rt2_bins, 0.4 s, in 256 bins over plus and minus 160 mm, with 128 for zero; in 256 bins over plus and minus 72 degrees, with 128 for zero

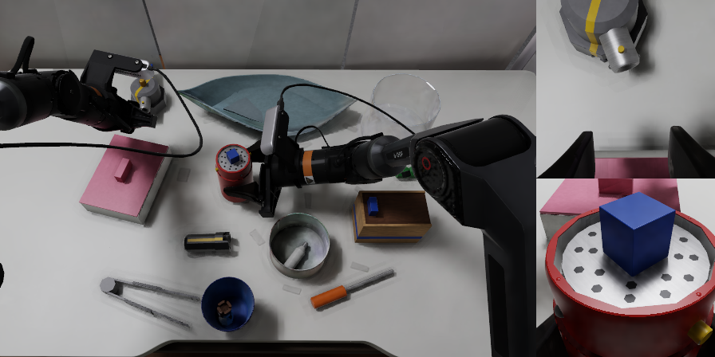R 363 34 57, 11 92 -37, 99 -11 0, 62. L 462 233 88, 47 -11 -87, -24 -97 0, 38. Camera 0 -28 706, 48 0 -88, 1 -100 0

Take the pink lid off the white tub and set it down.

0 128 128 128 128 128 128 123 67 133 130 130 139 129 158
